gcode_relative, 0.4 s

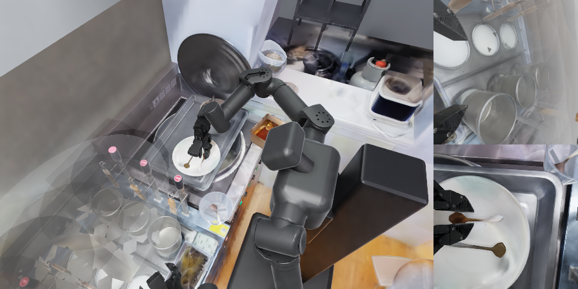R 457 -132 111, 1 1 -100, 99 11 1, 22. L 368 443 131, 75 -29 -59, -36 -93 -1, 108. Camera 68 511 1187, 26 -55 -80, -90 -43 0

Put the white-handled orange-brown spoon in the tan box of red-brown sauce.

T1 G91 G1 X0.5 Y1.9 Z-17.5 A0.0 B0.0 C0.0 S22.8
